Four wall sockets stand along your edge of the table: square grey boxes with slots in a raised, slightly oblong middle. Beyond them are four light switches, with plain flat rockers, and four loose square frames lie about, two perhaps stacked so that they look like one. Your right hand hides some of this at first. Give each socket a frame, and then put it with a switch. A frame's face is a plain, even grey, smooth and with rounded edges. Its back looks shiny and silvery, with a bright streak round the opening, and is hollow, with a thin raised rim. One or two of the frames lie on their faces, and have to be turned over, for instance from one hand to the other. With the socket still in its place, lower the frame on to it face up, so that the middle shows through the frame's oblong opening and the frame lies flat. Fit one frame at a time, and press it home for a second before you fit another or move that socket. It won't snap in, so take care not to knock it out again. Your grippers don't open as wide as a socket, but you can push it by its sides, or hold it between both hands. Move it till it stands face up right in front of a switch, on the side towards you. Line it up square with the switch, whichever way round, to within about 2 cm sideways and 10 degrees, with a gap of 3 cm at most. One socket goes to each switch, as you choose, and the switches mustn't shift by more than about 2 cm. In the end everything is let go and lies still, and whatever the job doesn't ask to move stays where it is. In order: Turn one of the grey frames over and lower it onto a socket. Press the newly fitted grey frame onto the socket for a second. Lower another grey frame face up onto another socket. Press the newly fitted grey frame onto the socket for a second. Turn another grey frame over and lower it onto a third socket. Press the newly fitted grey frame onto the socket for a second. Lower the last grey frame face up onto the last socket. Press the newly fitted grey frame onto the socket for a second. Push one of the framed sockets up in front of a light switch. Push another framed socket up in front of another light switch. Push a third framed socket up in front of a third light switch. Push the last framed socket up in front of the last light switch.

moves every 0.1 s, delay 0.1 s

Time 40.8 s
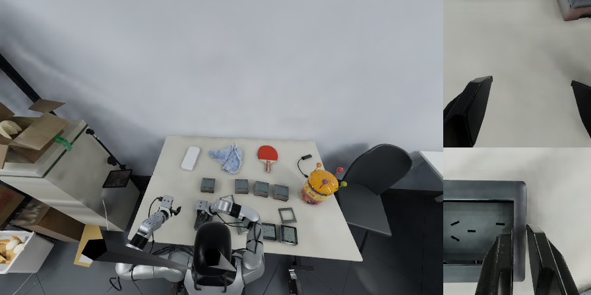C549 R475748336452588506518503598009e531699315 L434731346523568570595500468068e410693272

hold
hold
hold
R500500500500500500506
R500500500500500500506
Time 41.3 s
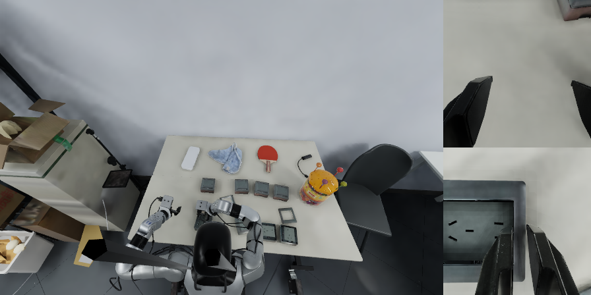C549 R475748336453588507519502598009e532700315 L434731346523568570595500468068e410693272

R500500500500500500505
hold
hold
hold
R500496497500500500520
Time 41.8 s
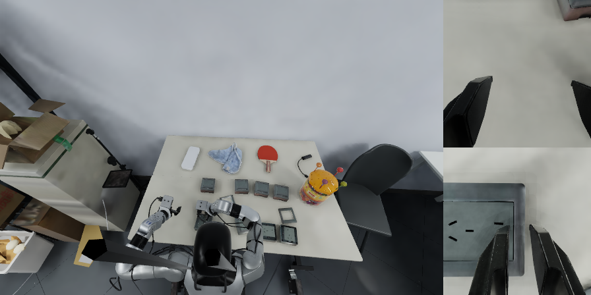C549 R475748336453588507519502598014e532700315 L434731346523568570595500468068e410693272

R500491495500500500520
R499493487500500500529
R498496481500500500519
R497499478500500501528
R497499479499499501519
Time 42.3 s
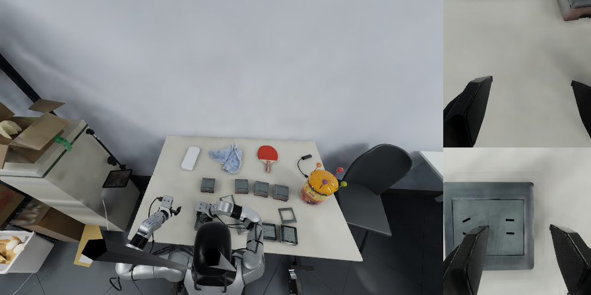C549 R475746333453588509520501598054e532701315 L434731346523568570595500468068e410693272

R497499482500499500510
R497499489
R498503492e502495502
R499506496e504493502
R499510494
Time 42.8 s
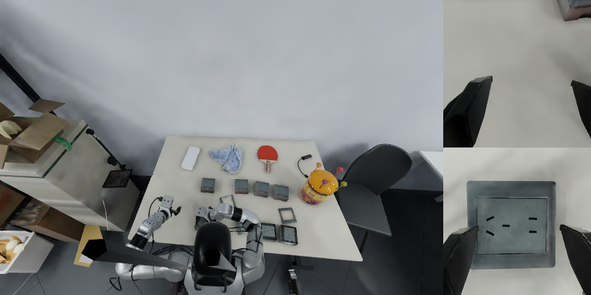C549 R474746328453588510520500598068e532704314 L434731346523568570595501468068e410693272

R498508495
R499508497
R500509498
R500508499
R501507499
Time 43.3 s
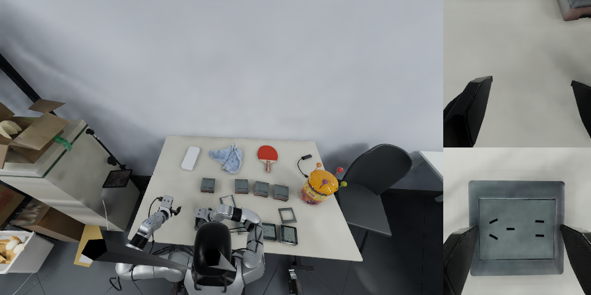C549 R473748327452587509519501598068e533703314 L434731346523568570595501468068e410693272

R503507499
R503507498
R503507498
R504506498
R504506498
R504506498
R504507498
R503506498
R504506498
R504507498
R503507497
R503506497
R504506498
R503506497
R503507497
R504507497
R503506497
R503508497
R504510497
R503509497
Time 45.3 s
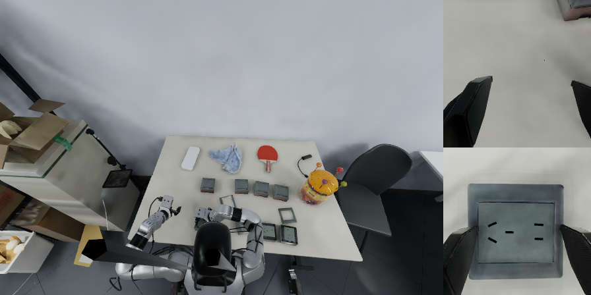C549 R473748328451587509519500598068e533703314 L434731346523568570595501468068e410693272

R504509497
R505509497498500497500
R505509496498500497500
R505509497498500497500
R505509497499500497500
R505509497498500497500
R505509497499500497500
R505509497498500497500
R506509497499500497500
R506509497498500497500
R506509497498500497500
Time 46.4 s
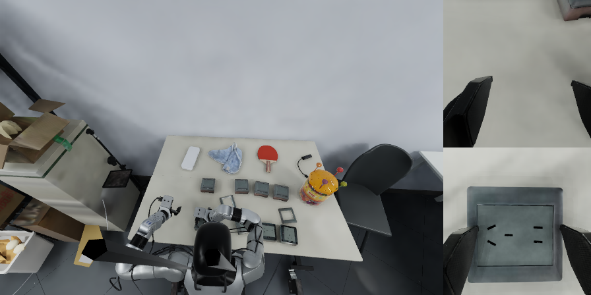C549 R472748328450586509519500598068e533703314 L434731346523568570595501468068e410693272

R506509497498500497500
R506509497499500496500
R506509497499500496500
R506509497499500496500
R505509496498500497500
R505509496498500497500
R505509496498500497500
R506509496498500496500
R506502496498500496500 L512502501498508502500
R505494496498500497500 L525504502496515504500
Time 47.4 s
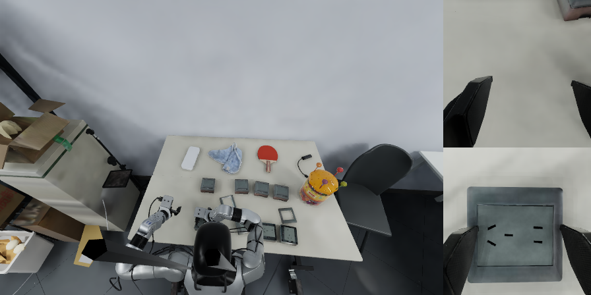C549 R472748328450586509519500598068e534703314 L434731346523568569595501467068e410692273

R518488498499501497500 L532508502495520505493
R528484500499502500500 L533513499493520505493
R522487501 L520515496493513503495
R523492498499502501500 L514519493492510503493
R528495499499503502500e530489492 L514520492492509503494
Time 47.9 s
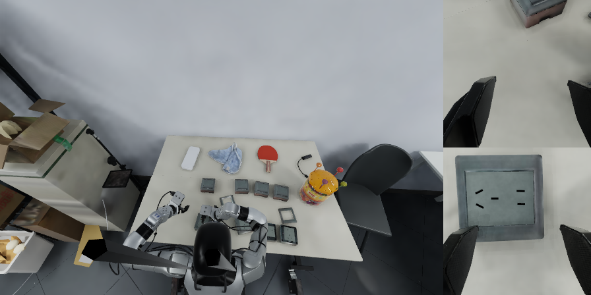C549 R482744329453588511523499597068e540700313 L448731348537571560582505444060e411688282

R539494502500505502500e540486487 L521512498495512504500
R524496498 L513511497495509504500
R520496495500502503500 L513511497495509505493
R527496499500506503500 L517509498495510505493
R538494504501510503500 L523508501496513504500
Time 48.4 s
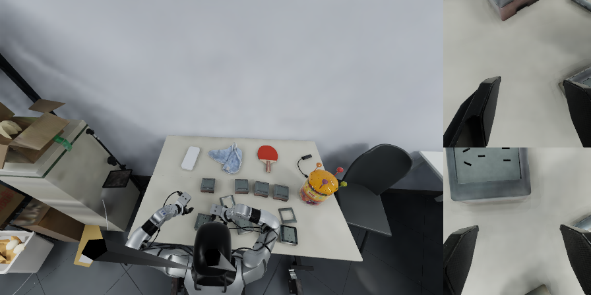C549 R496742330453587516530499595068e553697308 L456734347542576550573505431051e413694288

R523494502501506503500 L514509499496509504500
R523494502502507503500 L515510499496509504492
R528494504503509503500 L521508501496511504492
R539494507503514503500 L528508502496513505495
R522494505503508504500 L517508501497508504500
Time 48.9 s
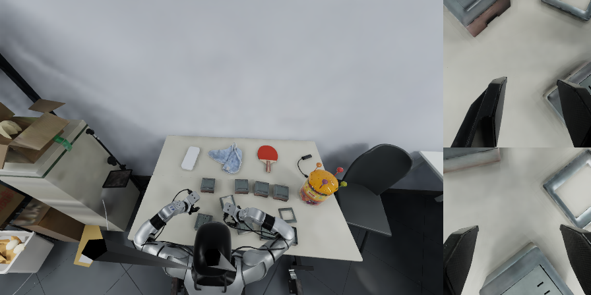C549 R511740330454585525544498590068e564693297 L466736347547579539559504419042e417698297

R521493505503509504500 L520509501497509505492
R526493506504511504500 L528509502497512504492
R533494506504514503500 L534508503497514504495
R527493506504513505500 L532510503497512505495
R525493506504513505500 L535510504497511505495
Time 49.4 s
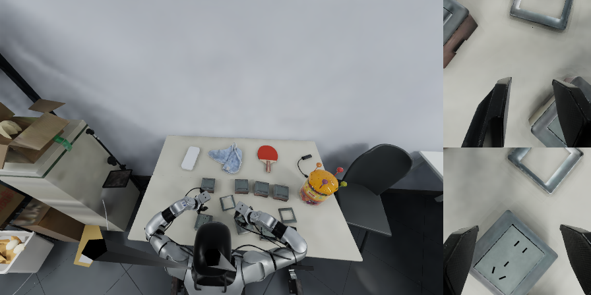C549 R524739332457583537560495580068e570687285 L479739348549583527544503410033e426700307

R526493506503515505500 L538510504497512505500
R526493506504515505500 L537510505498510504500
R526494507504516505500 L537509506499508504500
R525494507504515505500 L537507506499507503500
R517496506502511504500 L525504506500505503500
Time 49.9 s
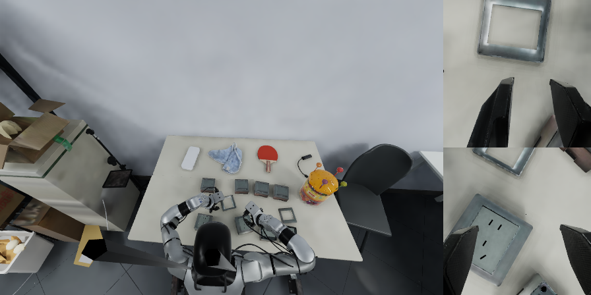C549 R535736333462578549575495566068e571679276 L496744348549586515530500405030e440701316

R516499503501509503500 L519503506501503502500
R515501502501509502500 L518502505501503501500
R517501501500509502500 L521500505502503501500
R514501501500508502500 L517499505502502501500
R513502501500507501500 L515499503502502501500
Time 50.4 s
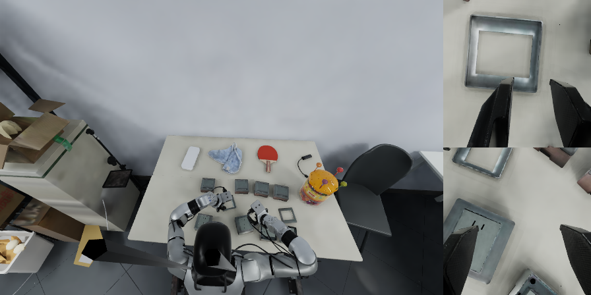C549 R541735334465575556582496557068e570675273 L505746349548587512526499403030e449701318

R511502500499506501500 L512498503502502501500
R511502500499506501500 L511498503502503501500
R512503499499506500500 L511497504502503501500
R511503499499505500500 L511498503502503501500
R511503499499505500500 L511498503502502500500
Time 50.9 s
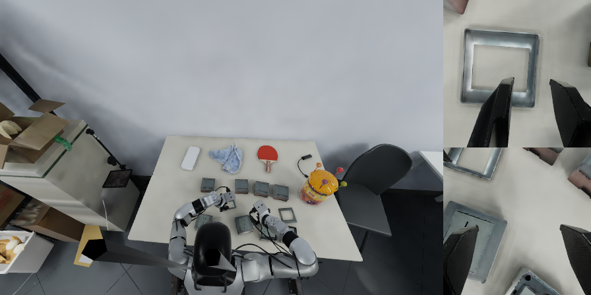C549 R543734334467574559585497552068e570673272 L509747349547588511525499403030e454701319

R509503499499504500500 L508497502
R508504499499503500500 L506496502
R507504499 L504495501502502501500
R507504499 L504495501502502501500
R506504498 L504495501502502501500
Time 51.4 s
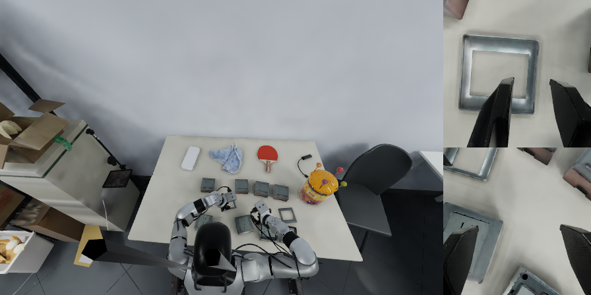C549 R544734335468573560587497550068e570673272 L511748350547587511525499403030e456701319

R506504498 L503496501
R505503499 L502497501
R503501500
R502500500
hold
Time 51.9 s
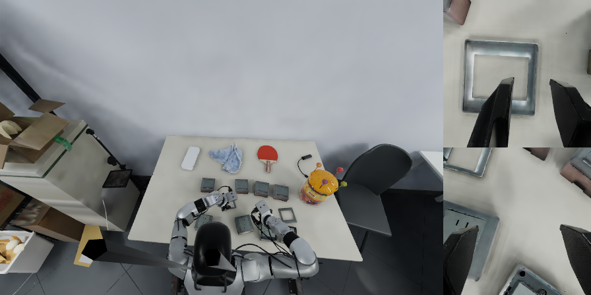C549 R546735335469574560587497548068e570673272 L511747350547588512523501403030e456701319

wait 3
L501508498
L502515497
L502518496
L500516498
L500513499
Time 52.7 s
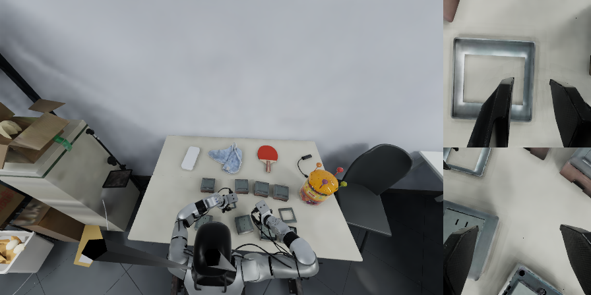C549 R546735334470574560588497548068e570673272 L512751349547588511523500403030e457703319

L500511499
L500511499
L500508499
L500509499
L499509499
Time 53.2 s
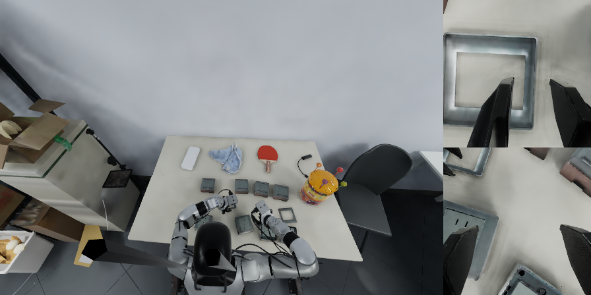C549 R546735334470574560588497548068e570673272 L512754349547588511523501403030e457705318

L500508499
L500505499
L500503499
L499503499500500500478
L499503499500500500478
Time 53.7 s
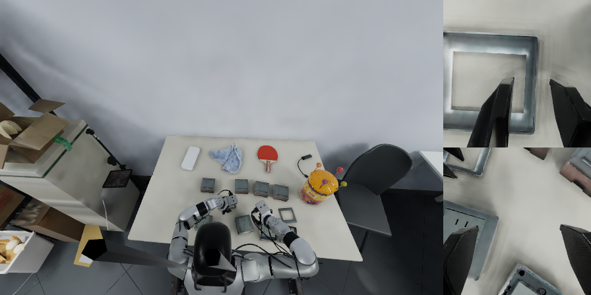C549 R546735334470574560588497548068e570673272 L512756349547588512523501403025e457706318

L499503499500500500488
L499502499
L499502499
L499502499
L499502499
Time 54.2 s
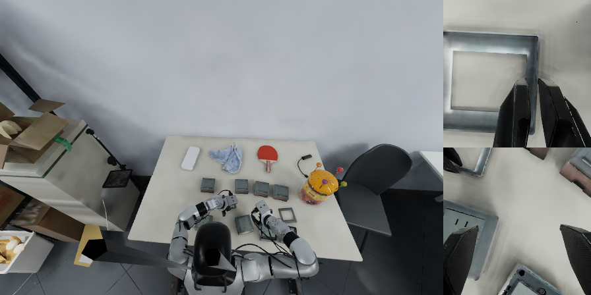C549 R546735334470574560588497548068e570673272 L512756349547587512523501403009e457706318

L499501499
L499501499
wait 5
R494496508501498508500 L499493499499499499500
R488492517502496516500 L499484498499499497500
R483487525504495521490 L500474496497498489500
R483484527505495522490 L504466496497498480500
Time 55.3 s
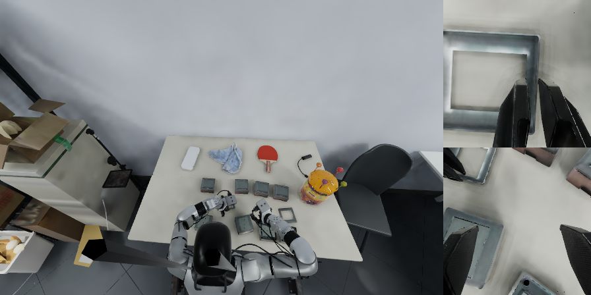C549 R543734337460570560586506550066e571676273 L510755348547588511524499403009e455706317

R484484525504495522488 L507462495497497475500
R484484524504495522493 L509459496498497473500
R484483522504494522490 L509456496498497472500
R484483520504494522493 L507455497499497472500
R484483518504494522490 L507455497499497472500
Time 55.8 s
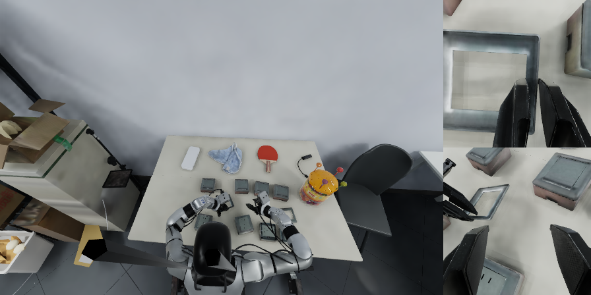C549 R536729348435549559576530558049e572687279 L508745345570571508529483406009e443709314

R483482516505495523493 L506454497499497472500
R483481513505495523490 L505454498499496472500
R483479511506495523493 L503454498499496473500
R483478509506494523492 L503454498499496473500
R483478506506494523495e491525509 L501454498499496473500
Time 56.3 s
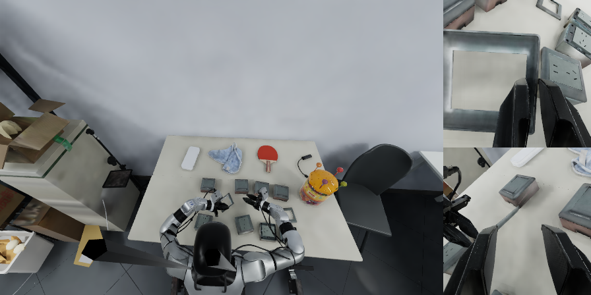C549 R529724353420522555558550565034e570697285 L508732343589544509526465410009e435714308

R483478504506494524495e490525507 L500454498499496473500
R483478501506494523500 L499454498499495473500
R484480498506495522500 L498454497499495473500
R483479496506495523500 L498454497499495473500
R483478494506494524500 L497454497499495473500
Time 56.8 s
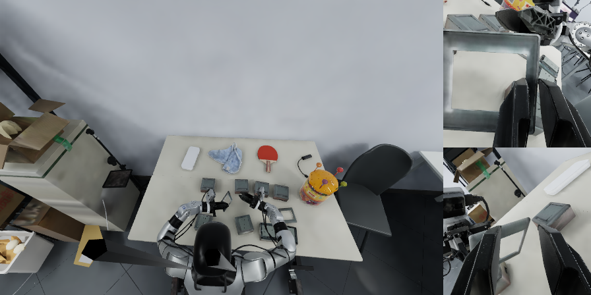C549 R522718354414490550534561572029e566707288 L507719340598513514518450415009e433719301

R483478493506494524500 L496455497499495473500
R489484494504496516500e489518500 L496467499500496481500e506512491
R490485494504497514500e489518498 L496469499501497483500e507511492
R489485494504496513500 L496472499500497484500
R487485493505495514500 L496472497499497484500
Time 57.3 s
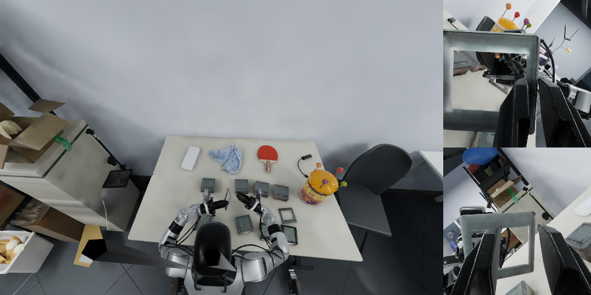C549 R517713352418464545513564576029e561714288 L505708339597486519508442419009e434725296

R491488494504496509500 L497477498501497488500
R495492497503498505500 L497480498501498490500
R497493498502499502500 L497482499501498491500
R497493498502499502500 L497481498500498490500
R497493498502499502500e495506499 L497482498500498490500
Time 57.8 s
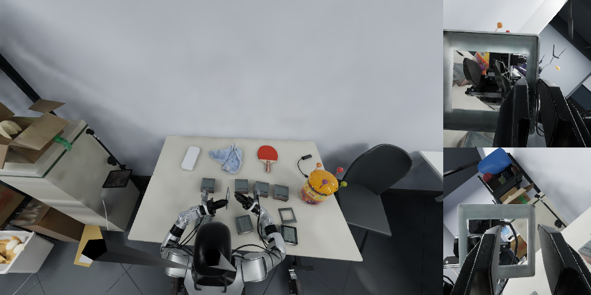C549 R515711351420456541506563578029e559717288 L505702338594474523502439421009e436727293

R497493499502499502500e495506500 L496482498500498490500
R497496499 L496483498500498490500
R498499499 L497485498501499492500
R497499499 L498488499501499494500
R498500499 L498490500502500496500
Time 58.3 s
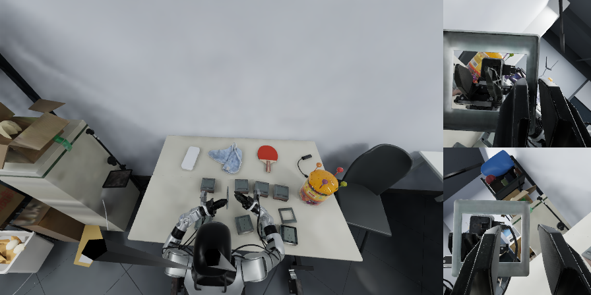C549 R515710351421454540504562579029e558718288 L504699338590466526498437422009e437729291

L498491499501500497500
L498492499501500497500
L498493500
L499493499502500497500
L499493499
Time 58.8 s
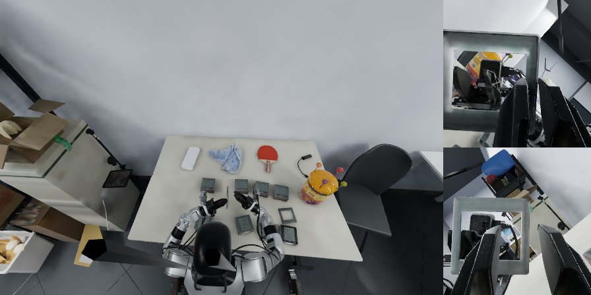C549 R514709350421454540504561579029e558718288 L504698338590464526497437422009e437729291

L499495499
L500497500
hold
hold
hold
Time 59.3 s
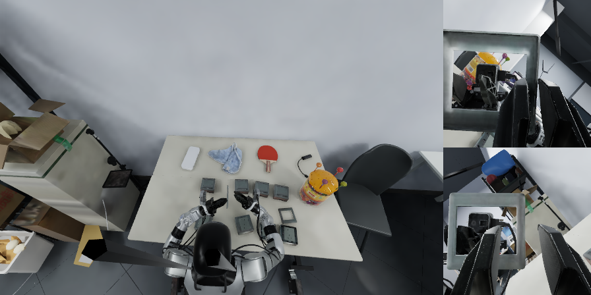C549 R514709351421454540504561579029e558718288 L504696338589462525496438421009e438729291

hold
R493501501
R487501502499500499500
R484501503498501499500
R485500501
R487499500
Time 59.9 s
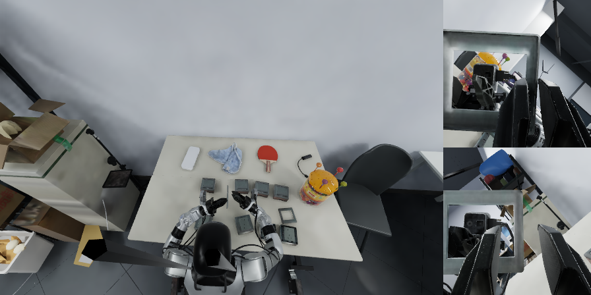C549 R511710351421455541505563578029e557719288 L503697338589462525496438422009e438729291

R489500500
R490501500
R490501500
R490499500
R492499500
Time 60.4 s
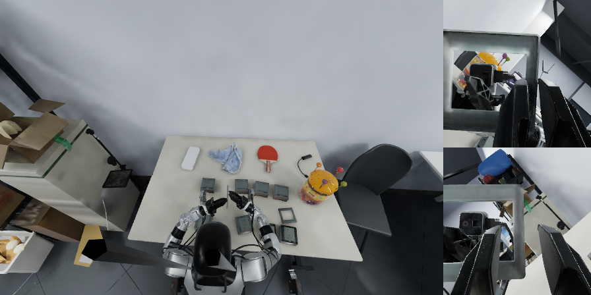C549 R507710352421455542505563577029e555720289 L503697338589462525496438422009e438729291

R495499500
R496499500
R497499500501500499478
R497499500501500499478
R498499499501499500488
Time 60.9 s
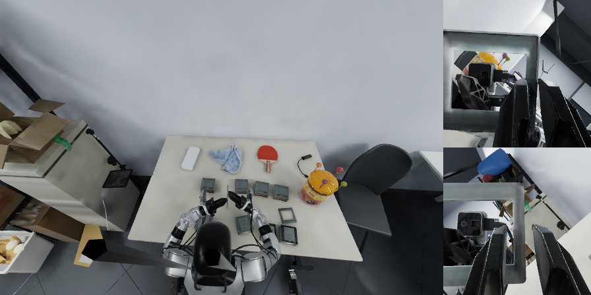C549 R506710352421455542505563578014e555721289 L504697338589462525496438421009e438729291

hold
hold
hold
hold
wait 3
L500501500500500501517
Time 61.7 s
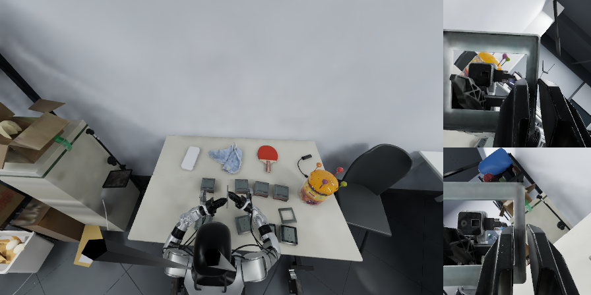C549 R506710352421455541505562578009e555721289 L503696338589462525496438421009e438729291

L500501500500500501517
L499500500500499500514
R502500501
R502500501 L493499500
R502500501 L488499500
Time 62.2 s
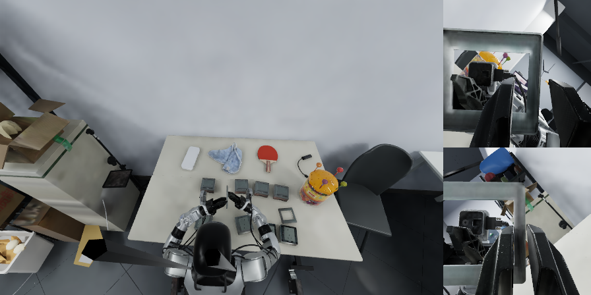C549 R505710351421455540504563578009e555721289 L503697338589463525496438422028e437729291

R505500501 L478499501
R508500501 L472499500
R521503498498503496500 L469509506498496506500
R532506495496504493500 L469519511497492512500
R534508489493507489500 L472525514496490516494
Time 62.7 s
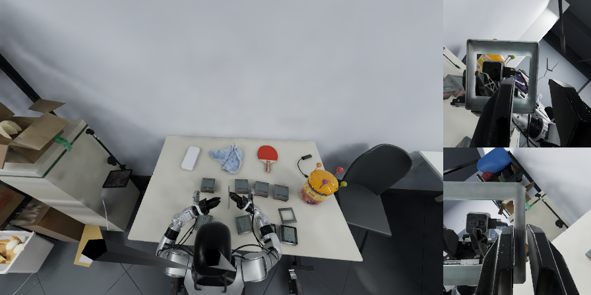C549 R509711351420458542508563577009e557719287 L494699339590468528502438422028e431726289

R529509487491508487500 L474528515496488517494
R527510485491509485500 L474529515496488518500
R526508486491509484500e518486469 L473529514496488519500
R526509486491510484500e515485469 L471527512496488519509
R527509486491510483500 L469527511496487520509
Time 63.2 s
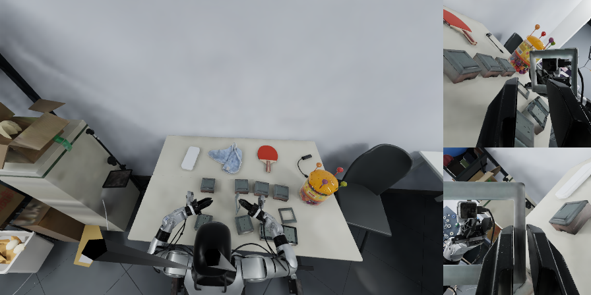C549 R522718344419484557532570564009e567712274 L484711344590494543530438427024e423721285

R528510486492510481500 L467525509497488520513
R527509486491510483500 L467522507497489520508
R527508486492510483500 L465520506497489520510
R528507487492510483500e504480477 L464519505497488520507
R529507488493511482500e501484477 L463517504497488520508
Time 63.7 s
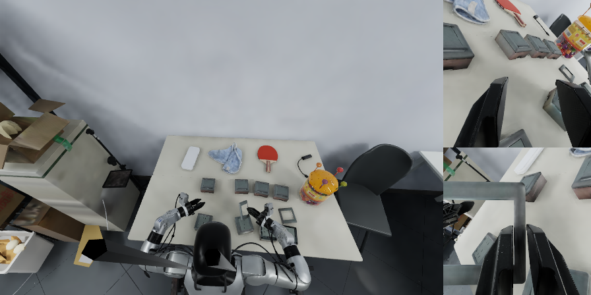C549 R533725336428517567559566546009e571701262 L471723347580523556559448438042e417715281

R530508488492511482500 L462515503497489520505
R530511487491510480500 L460512502497489520500
R530510487492509480500 L459510500497489521500
R530511486492510480500 L459507499497489521500
R531512486491510480500 L458504498498489521500
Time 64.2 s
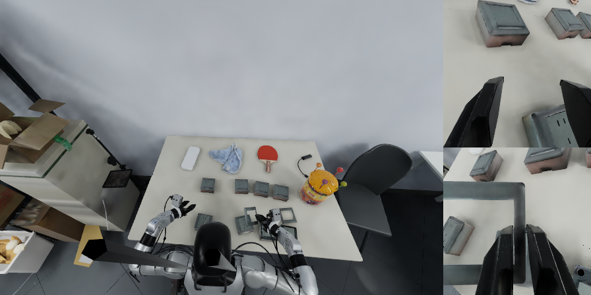C549 R545730328446544572580553527009e571694253 L456730348559548564580467451048e413708276

R532512486491510480500 L458501498498489521500
R532513485490511480500e497496488 L457498497498489521500
R533514484490511480500e496498488 L457496497498490521500
R532515482489511481500 L459496495498490520500
R524511486492507487500 L471494498500493514500
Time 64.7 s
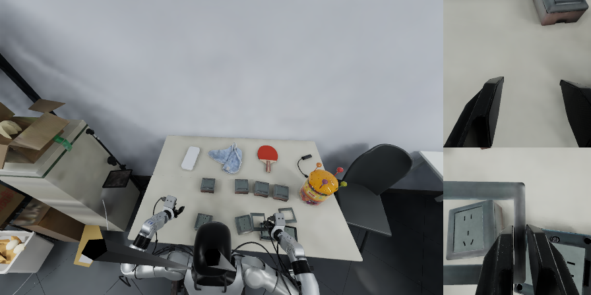C549 R556736322472566570595531508009e570691248 L439733345532566568593492464048e411700273

R522510488493507488500 L483494501501496507500
R523510488493508488500 L491495503502498503500
R523511487493508487500 L493497502
R517508490495505491500 L493497502
R515506491495505493500 L494497502
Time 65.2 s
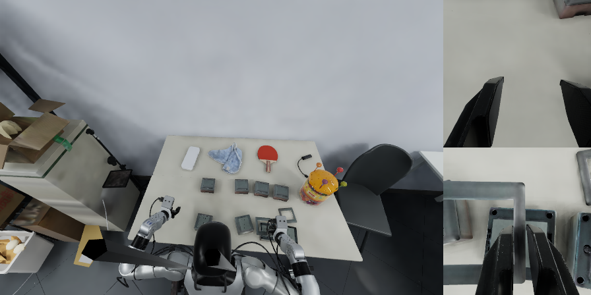C549 R563739317490576564599515498009e569690247 L435732345525568569594499466048e410699272

R515506491495505493500 L494497502
R515507491495505493500 L495498502
R512506492496504494500 L496498501
R512506492495504495500 L498499501
R512507490495504495500
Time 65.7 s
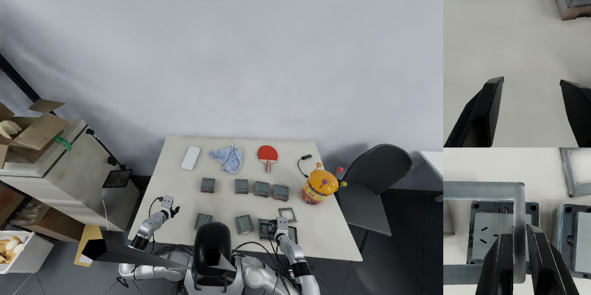C549 R567741316498579562600507494009e569689247 L434731345524568570594500467048e410698272

R512507490495504495500e499502498
R511506492496504496500
R508506492496503497500
R506505493497502498500
R505504495498502499500
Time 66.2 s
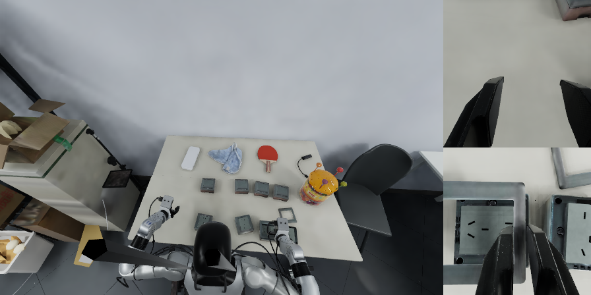C549 R569742314504581559600502491009e569690247 L434731345524568570595501467048e410698272

R506504495498502499500
R506504495498502499500
R506502496
R503502497
R502501499
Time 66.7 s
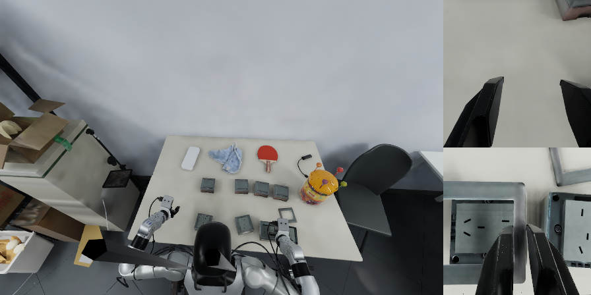C549 R570743313505581558599502490009e569690246 L434731345524568570595501467048e410698272

hold
hold
hold
hold
R501504502
R501507503
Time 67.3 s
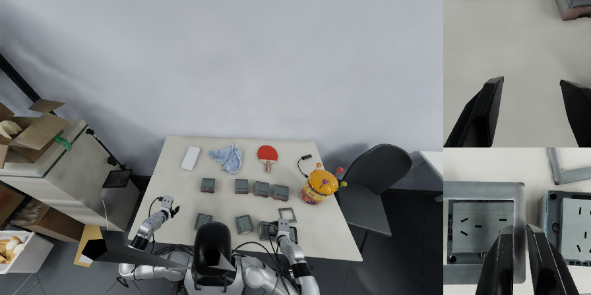C549 R570743313505582558599501489009e569690246 L434731345524568570595501467048e410698272

R502509503500499500500
R502508503
R502506503
R500507502
R499507502
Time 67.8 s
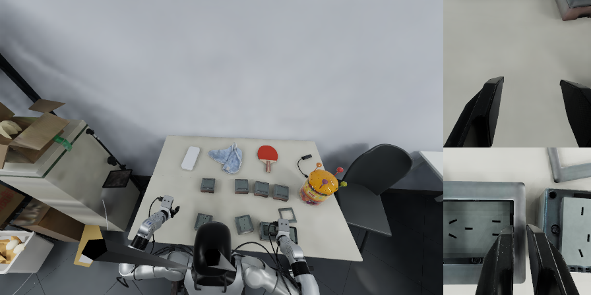C549 R571746313506582557599501489009e569691248 L434731345524568570595501467048e410698272

R499507501
R500504501
hold
hold
hold
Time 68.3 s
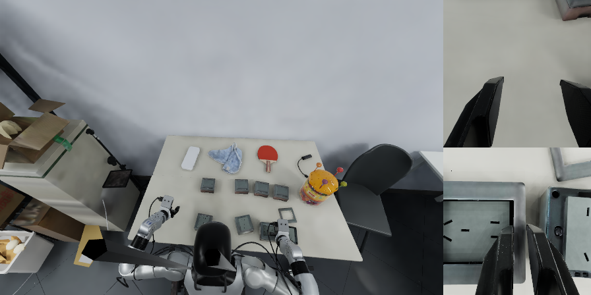C549 R571748314506582557599501489009e570692248 L434731345524568570595501467048e410698272

hold
R499499500500499501500
R499498501
R498499501501499501500
R499500502
hold
